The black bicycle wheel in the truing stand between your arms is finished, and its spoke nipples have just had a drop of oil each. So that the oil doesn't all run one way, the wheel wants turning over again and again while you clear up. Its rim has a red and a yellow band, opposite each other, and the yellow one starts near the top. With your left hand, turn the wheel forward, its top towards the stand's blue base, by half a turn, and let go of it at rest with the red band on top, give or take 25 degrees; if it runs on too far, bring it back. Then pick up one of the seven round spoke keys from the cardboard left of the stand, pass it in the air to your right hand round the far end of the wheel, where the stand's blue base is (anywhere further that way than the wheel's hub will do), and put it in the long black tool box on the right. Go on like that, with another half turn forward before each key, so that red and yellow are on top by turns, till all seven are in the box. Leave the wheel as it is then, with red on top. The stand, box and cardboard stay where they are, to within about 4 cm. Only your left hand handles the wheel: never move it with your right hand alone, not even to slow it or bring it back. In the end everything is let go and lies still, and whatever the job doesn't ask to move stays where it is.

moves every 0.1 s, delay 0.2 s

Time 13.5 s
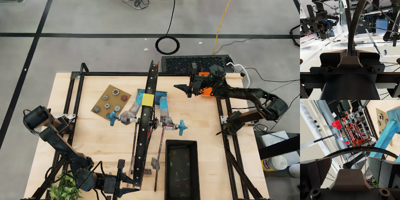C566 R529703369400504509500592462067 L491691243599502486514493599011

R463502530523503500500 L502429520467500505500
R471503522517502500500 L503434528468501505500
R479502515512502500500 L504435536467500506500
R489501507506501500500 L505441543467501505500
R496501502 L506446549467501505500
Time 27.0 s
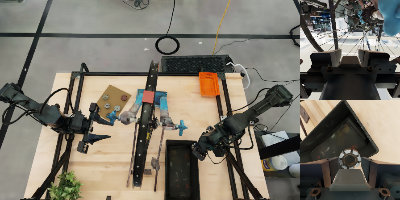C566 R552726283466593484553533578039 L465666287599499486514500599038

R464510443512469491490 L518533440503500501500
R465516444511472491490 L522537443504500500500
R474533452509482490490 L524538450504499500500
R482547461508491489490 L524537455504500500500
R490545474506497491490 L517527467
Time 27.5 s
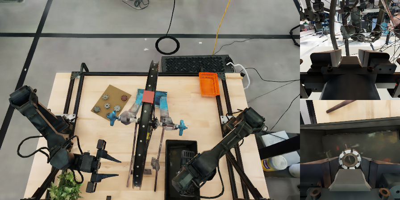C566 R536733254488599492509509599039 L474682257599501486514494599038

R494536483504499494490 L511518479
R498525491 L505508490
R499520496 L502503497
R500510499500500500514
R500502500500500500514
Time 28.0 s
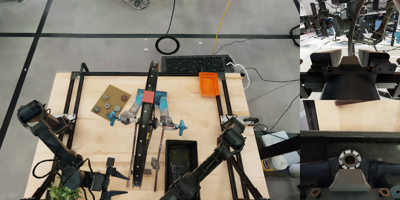C566 R532752244499600500504500600039 L480692245599501486514491599038

R501499500500500500513
hold
hold
hold
hold
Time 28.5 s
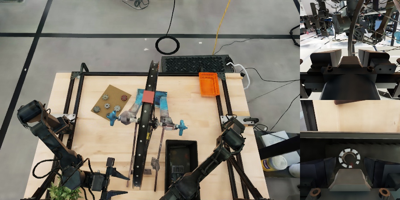C566 R532753244500600500504500600051 L480692245599501486514491599038

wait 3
R500492500 L511499499
R500483500 L520498496
R503468509497500503500 L525497495
R507458518495500506500 L525498496
R511456527494504509500 L515499497500500499471
R515459532493506509500 L506500499500500499471
R522472540492514508515 L501500498500500500482
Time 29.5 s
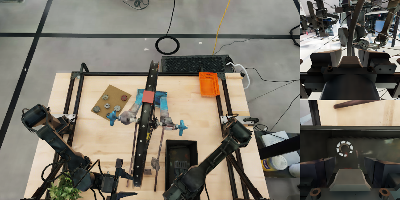C566 R534739249494600495505505600051 L490692244599502486514491599033

R526483544491521508515
R530493545490525507509 L500491501496500501500
R530496546490526507500 L499481501492500501500
R529496547489527507500 L499461503482500502500
R527496548489527507500 L499443506474500503500
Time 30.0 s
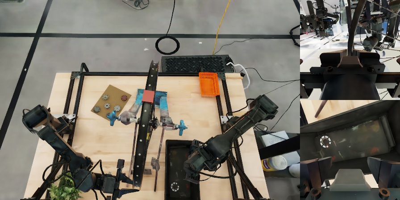C566 R546727269477596485532522592065 L490690243599502486514494599011

R522496551489526509500 L500433514469501505500
R518494553490524511500 L502430522468501505500
R509492555490522514500 L503433530467501505500
R504491556490520515500 L504436536467500505500
R495491555491516516500 L505442544468500505500
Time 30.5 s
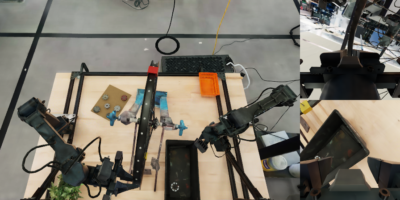C566 R556724295454587484563545563065 L491661248599501485514541590011

R489489555492514517500 L506447549468500506500
R483488554494512518500 L507454555467500505500
R480488552494511518500 L508459559468500505500
R477488551494509519500 L509468563468501505500
R476488550495508519500 L509474566468501505500
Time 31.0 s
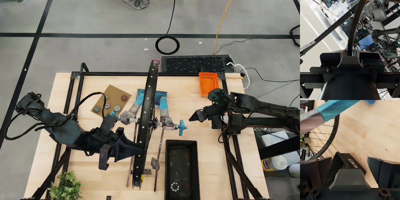C566 R551719323427567488560571537065 L495633271599500486508585552011

R476488551495509518500 L509484567468501505500
R476488551494509518500 L510491568468501506500
R476487551494509519500 L511502568469501506500
R477488551494508519500 L510507567469502506500
R477487550494508519500 L512519565469502506500
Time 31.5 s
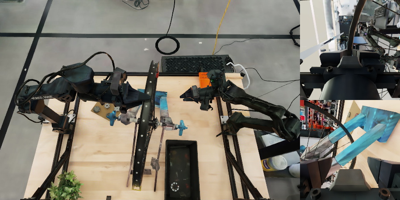C566 R539713349408540496539590520065 L500623306599500487500600496011

R477487550494509519500 L511525563468502506500
R475487549494509518500 L511534560467501506500
R473487549494509518500 L511540558468502506500
R467490539496506513500 L510548552468502506500
R461493528497504509500 L509553547467502506500
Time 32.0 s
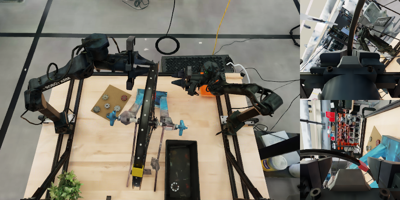C566 R524707376401506510507600504065 L505637343599500488492578437011

R467497515499502504500 L508559540467501506500
R476500507 L508563534467502506500
R489500502 L506563525469502506500
R496500500 L506561518471502505500
L504543511480501503500
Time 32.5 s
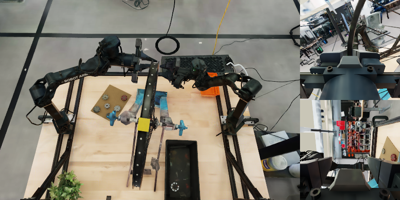C566 R511705384401499514499600501065 L507663362599501488488535407011

L503529505487501502500
L502512501494500501500
L501503499
hold
hold
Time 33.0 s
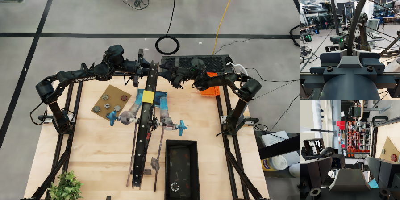C566 R511705384401499514499600501065 L508680366599501487487508401011

L502501499
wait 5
L501501499
hold
L501501499
hold
L501501499
hold
L501500499501500500527
L500500499501500500527
L492501501500500500517
L484500503
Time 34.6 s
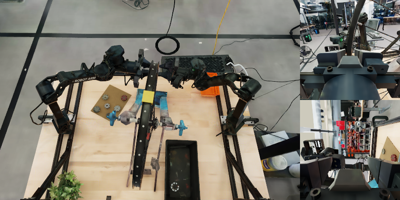C566 R511706384401499514499600501065 L508680366599501487487508401027

L466508504505504505500
L452515505510507509500
L445529504518513517517
L446540502524518523517
L444543501526521525510
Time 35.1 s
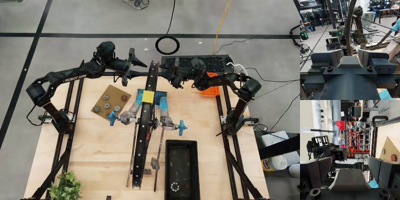C566 R511706384401499514499600501065 L493684368597511480479515403040

L443545502526520525500
L446545503526520525500
L447547504527520526500
L449551504526520527500
L451552505526520526500
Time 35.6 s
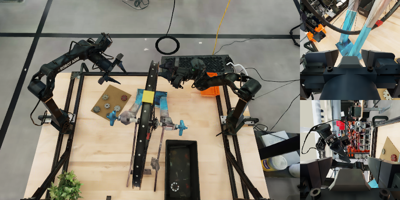C566 R511706384401499514499600501065 L464705367570562464435533431053

L454554506526520526500
L456555506526520525500
L460553505525519524500
L464549506523518522500
L475535504516512516500
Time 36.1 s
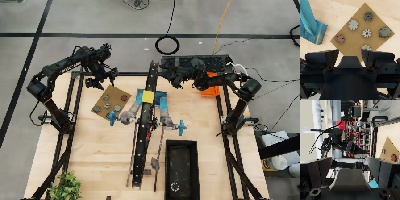C566 R511706384401499514499600501065 L440731369522596482405517474053

L484522503511508510500
L493509502505504504500
L498502501
hold
hold
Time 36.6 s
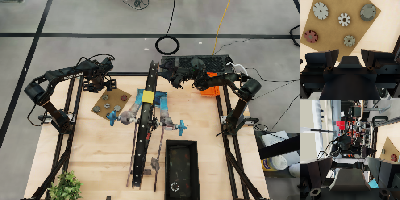C566 R511706384401499514499600501065 L431744370500600501400500492053

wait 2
L501508499
L503516497
L502528497
L502535497
L501529498
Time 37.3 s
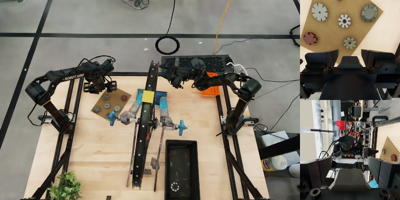C566 R511706384401499514499600501065 L431750369500600501400500493053

L501520499
L500510500500500500460
L499505499500500501460
L500501500500500501460
L500501499500500500464
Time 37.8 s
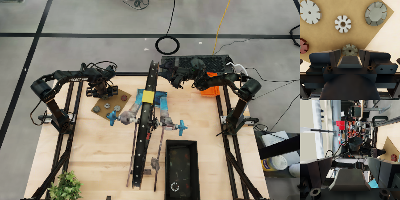C566 R511706384401499514499600501065 L431759368499600501400500493039

L501493499500500499464
L500485499500500500464
L507467503505506494490
L514455504510512490490
L525454508517519482490
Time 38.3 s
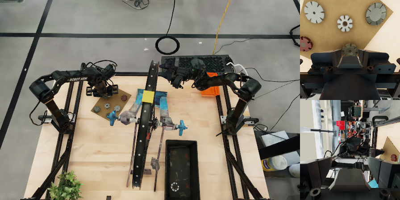C566 R511706384401499514499600501065 L432755368501600502400502493037

L531460510521524478490
L533463511523526476490
L533463511524526476490
L534464510523525476490
L536464509523525477490
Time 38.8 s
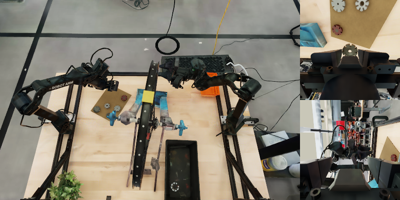C566 R511706384401499514499600501065 L446735373539589525411530534037

L541465508523526477490
L544467508523526476490
L550470507523526476490
L554472507523526476490
L560474506523525477490
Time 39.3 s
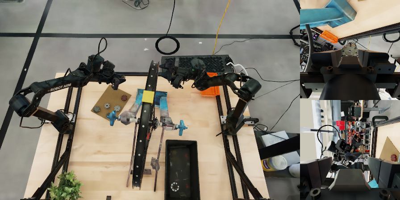C566 R511706384401499514499600501066 L467718379582551526452537580037

L562477506523524477490
L559481505521522479490
L555483505519521481490
L539488504513515486490
L525492501508509491490
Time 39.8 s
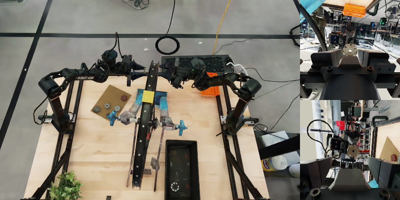C566 R511706384401499514499600501066 L497708384599510498501511599037

L511497501503504496490
L504498501
hold
hold
hold
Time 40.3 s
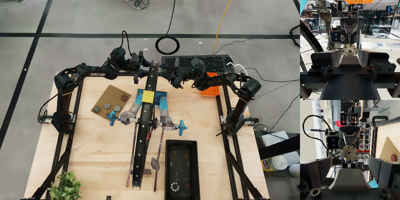C566 R511706384401499514499600501066 L506705384599499486514500599037

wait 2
R492500501
R484500502
R480498503
R481499503
R488499502500501500460
R495499501500501500460
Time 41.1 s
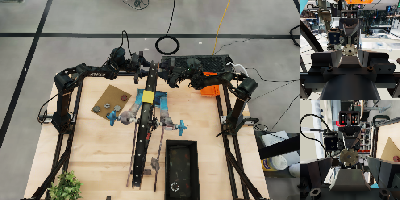C566 R505706384401499514499600501066 L506705384599499486514500599037

R499500501500500500460
R499500500500500500464
R500500501500500500464
R500499500500500500464
L500500499500500500519
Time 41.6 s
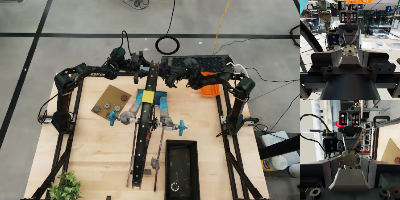C566 R502705385401499514500600501037 L506706385599499486514500599037

L499500500500500500519
R509501500 L490499500500500500517
R518501499 L481499500
R534503485502497495490 L467491490
R545506472503495491490 L457481479
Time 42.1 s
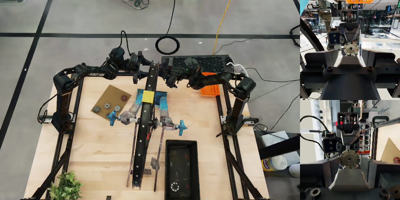C566 R505706385401500515500600500037 L504705384599499486514500599054

R543512454505492484490 L460470464500500501483
R536514443507490480490 L468461455500500501483
R534515437508488478490 L472459450500500501489
R534516437507489478490 L472459451
R534514437507489478490 L472461449
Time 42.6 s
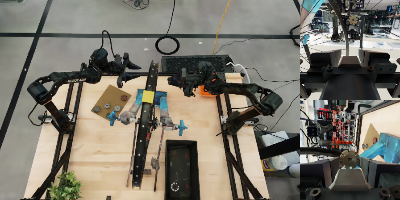C566 R524710366403522503523597510037 L487690369599500486514501599038

R535516438507489478490 L473463448
R535514437507489479490 L474468444499499500500
R535515437507489478490 L475470441
R536514438507489478490 L478477439498500499500
R536513438507489478490 L480482437
